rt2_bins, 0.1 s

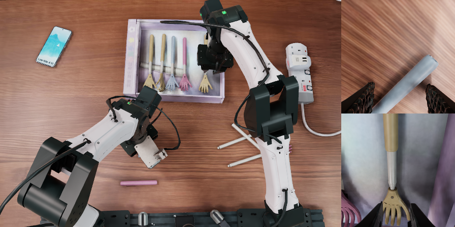R 450 -93 52, -6 9 -99, -6 -99 -8, 23. L 229 126 14, -5 1 -100, -62 79 4, 47. Camera 40 30 906, 30 0 -95, -2 -100 -1

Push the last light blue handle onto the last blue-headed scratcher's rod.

0 111 119 132 126 126 142 188 127 129 126 129 130 128 118
